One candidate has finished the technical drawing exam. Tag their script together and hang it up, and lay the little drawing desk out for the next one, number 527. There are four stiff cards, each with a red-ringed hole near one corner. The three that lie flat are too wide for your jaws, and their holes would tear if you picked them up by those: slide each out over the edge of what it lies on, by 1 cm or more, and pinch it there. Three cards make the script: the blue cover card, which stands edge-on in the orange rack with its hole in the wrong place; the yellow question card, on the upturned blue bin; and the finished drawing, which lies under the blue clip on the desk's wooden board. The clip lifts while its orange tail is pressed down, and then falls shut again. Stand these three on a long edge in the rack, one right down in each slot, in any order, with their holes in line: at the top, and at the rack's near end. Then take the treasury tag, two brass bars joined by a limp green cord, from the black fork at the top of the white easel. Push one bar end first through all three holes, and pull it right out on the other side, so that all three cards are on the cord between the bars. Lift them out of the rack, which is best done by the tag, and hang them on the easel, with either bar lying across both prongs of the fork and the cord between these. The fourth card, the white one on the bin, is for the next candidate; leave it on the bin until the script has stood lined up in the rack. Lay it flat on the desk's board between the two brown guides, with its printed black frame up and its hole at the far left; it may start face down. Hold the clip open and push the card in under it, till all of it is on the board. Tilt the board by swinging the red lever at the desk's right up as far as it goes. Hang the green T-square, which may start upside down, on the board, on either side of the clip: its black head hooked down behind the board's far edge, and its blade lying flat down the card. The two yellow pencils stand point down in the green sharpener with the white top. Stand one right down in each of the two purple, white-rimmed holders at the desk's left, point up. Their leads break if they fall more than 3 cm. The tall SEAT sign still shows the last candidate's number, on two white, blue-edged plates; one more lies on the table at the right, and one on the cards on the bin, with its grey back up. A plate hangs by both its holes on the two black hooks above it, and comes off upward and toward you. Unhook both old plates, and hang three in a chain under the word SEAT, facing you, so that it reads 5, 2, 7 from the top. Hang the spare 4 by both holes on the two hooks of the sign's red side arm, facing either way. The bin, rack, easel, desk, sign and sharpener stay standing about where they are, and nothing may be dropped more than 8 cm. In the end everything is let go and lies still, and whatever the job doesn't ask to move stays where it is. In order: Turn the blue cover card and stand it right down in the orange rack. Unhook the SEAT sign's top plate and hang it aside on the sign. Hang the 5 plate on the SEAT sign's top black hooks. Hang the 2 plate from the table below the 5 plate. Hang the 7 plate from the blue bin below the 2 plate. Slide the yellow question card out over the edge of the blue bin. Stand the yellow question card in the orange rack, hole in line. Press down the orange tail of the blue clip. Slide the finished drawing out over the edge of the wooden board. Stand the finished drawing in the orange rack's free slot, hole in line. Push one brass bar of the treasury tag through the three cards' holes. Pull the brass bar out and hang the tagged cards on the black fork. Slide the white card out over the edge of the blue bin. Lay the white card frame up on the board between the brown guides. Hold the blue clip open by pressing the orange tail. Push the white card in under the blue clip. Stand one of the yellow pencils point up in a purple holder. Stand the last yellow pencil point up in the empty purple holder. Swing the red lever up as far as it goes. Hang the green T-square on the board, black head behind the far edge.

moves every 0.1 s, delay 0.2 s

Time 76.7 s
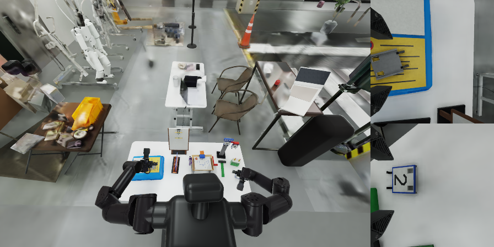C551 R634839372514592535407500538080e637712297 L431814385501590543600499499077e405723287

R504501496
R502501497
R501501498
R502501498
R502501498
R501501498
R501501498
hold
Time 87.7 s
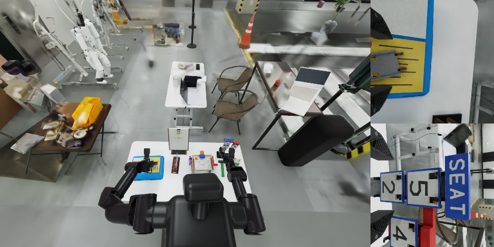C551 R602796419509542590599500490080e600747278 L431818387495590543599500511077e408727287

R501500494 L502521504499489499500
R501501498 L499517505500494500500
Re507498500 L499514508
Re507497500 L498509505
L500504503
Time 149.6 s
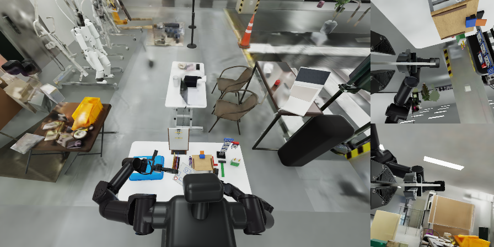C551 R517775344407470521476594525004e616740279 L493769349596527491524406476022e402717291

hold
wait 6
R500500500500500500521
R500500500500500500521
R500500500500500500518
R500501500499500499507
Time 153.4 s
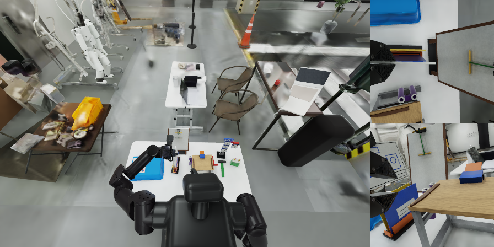C551 R521800368457535583499592461023e597746250 L484780390514593535599489489004e416720313

R498499502 L502508504
L499510501500500501496
R500499502e507501508 L499510500499500502496
R500499502e508501509 L500509501
R499498502 L500508501500500501496e499496503
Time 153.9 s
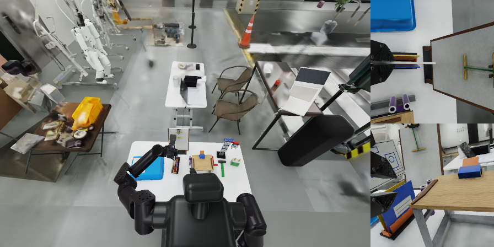C551 R520801369461538584497590458023e591747249 L484783394506593537600498491004e421721316

L500507501501499501496e498496502
L498504501
hold
hold
hold
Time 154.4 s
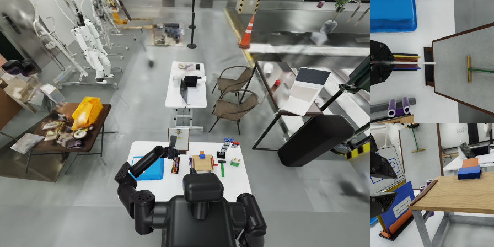C551 R520801369461538584497591458023e593747251 L484786394504593537600499492004e421721317

hold
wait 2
L500506500
L500512500
L499517498
L499519497
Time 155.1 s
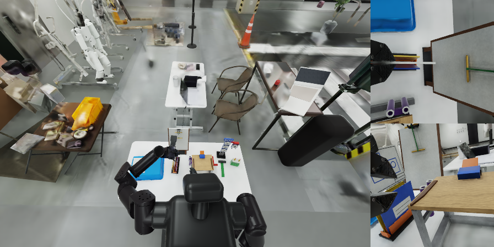C551 R520801369461538584497591458023e593747251 L484787395504592538600499492004e421721317

L499526498
L500533498
L500538496
L500538496
L499525496
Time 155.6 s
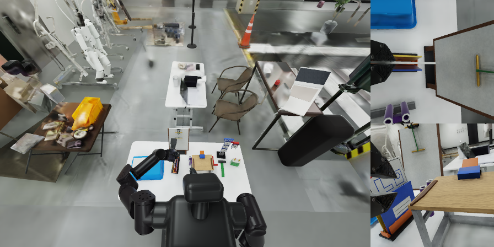C551 R520801369461538584497591458023e593747251 L484798395504592539600499492004e423724315

L500521496
L500521499
L500519497
L500514497
L500512499
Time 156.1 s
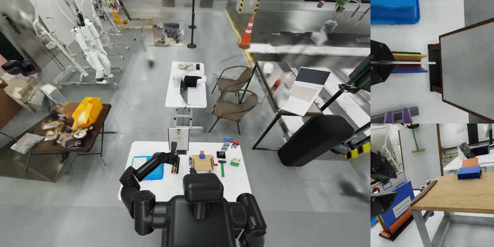C551 R520801369461538584497591458023e593747251 L484810394504592538600499492004e426727314

L499512498
L499512498
L500510498
L500508498
L499508498
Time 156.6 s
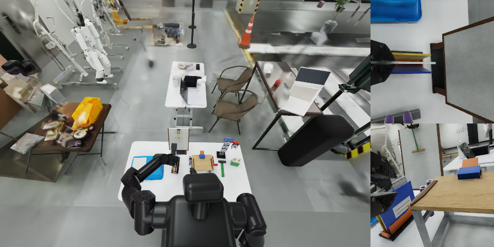C551 R520801369461538584497591458023e593747251 L484815394504592538600499492004e427728314

L499508499
L499509498
L499507499
L499504499
L499502500
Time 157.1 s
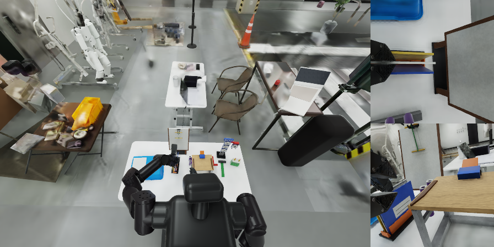C551 R520801369461538584497591458023e593747251 L484818394504593538600499492004e428729314

hold
hold
L499501500500500500514
L499501500500500500505
hold
hold
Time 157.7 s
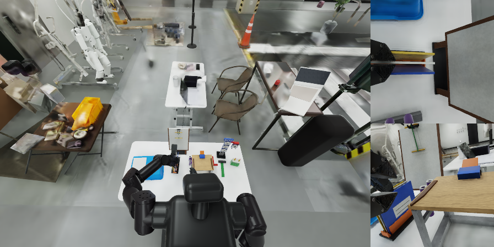C551 R520801369461538584497591458023e593747251 L484819394504593538600499492006e428729314

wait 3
L499486494
L499473488
L500476491
L502490497500481491515
L501498499499462484515
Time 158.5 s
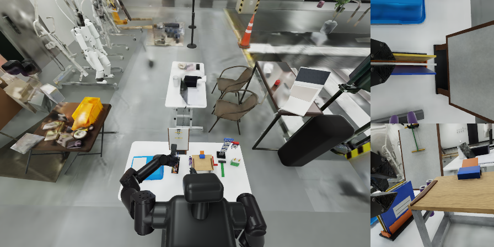C551 R520801369461538584497591458023e593747251 L483813392503593538600500492007e426729312

Re505500505 L503503494498455480511
Re506500506 L506503493498455480500
L507503493498455480500e531533466
L508502494499455479500e539532469
L508502494499454478500
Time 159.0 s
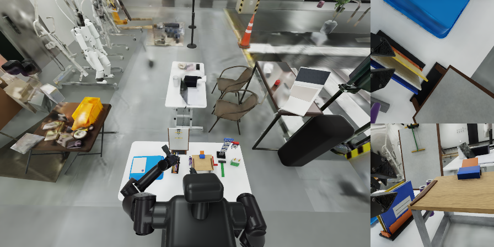C551 R520801369461538584497591458023e595747253 L482811393502592538578475557021e430738300

L507502495499454479500
L505488507505475485500
L503477516510495491500
L496474519511501495500
L495474519512501496500
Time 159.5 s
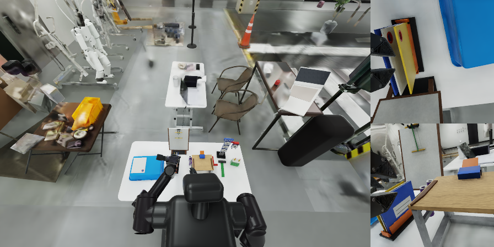C551 R520801369461538584497591458023e595747253 L484809393505590543518457588021e446749289

Re504500505 L496472521513501496500e485496496
Re505500505 L496474518511501496500e486496498
L496473519512502496500
L497469522514502495500
L495475518511501497500
